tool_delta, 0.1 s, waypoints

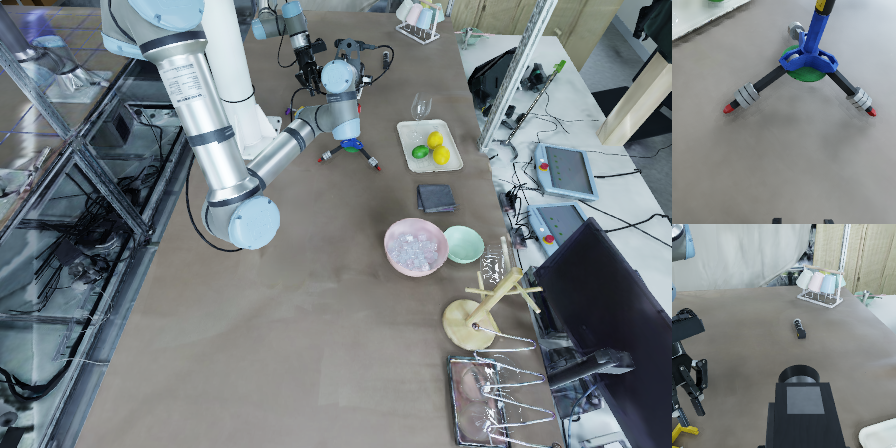R 58 653 1047, 19 53 83, 98 -1 -22, 51. L -86 854 1272, 27 84 -47, -70 -16 -69, 30. Camera 1009, 0 82 58, 100 0 0

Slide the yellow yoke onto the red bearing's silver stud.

R485465476476500515460 L399515488518462480500
